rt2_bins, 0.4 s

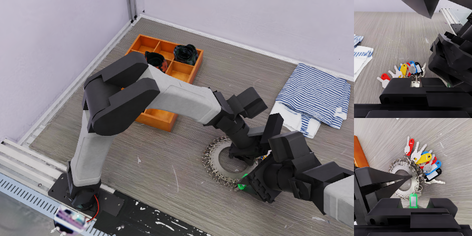R 180 -63 54, 31 37 -87, -35 -81 -47, 18. L 267 -65 23, -4 -71 -70, -100 3 2, 0. Camera -126 -3 719, 53 22 -82, 40 -92 1

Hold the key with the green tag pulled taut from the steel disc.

0 123 107 114 121 124 119 255 136 121 144 117 119 128 203
